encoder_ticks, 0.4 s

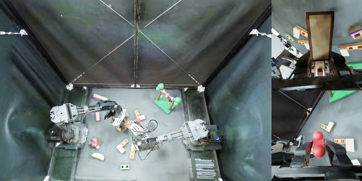R joints 14 20 -5 -50 88 162, 56 -15 188, 77 6 -63, -46 -63 -63, 34. L joints 23 7 20 -33 62 -128, 47 74 108, -42 -26 -87, 89 -29 -35, 31. Camera -223 8 1241, 45 -1 -89, 1 -100 2
2205,2276,1987,1478,3045,3894,34,2314,2132,2275,1669,2750,590,31

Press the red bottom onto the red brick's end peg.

2203,2280,1986,1480,3043,3892,0,2312,2135,2267,1671,2753,587,0
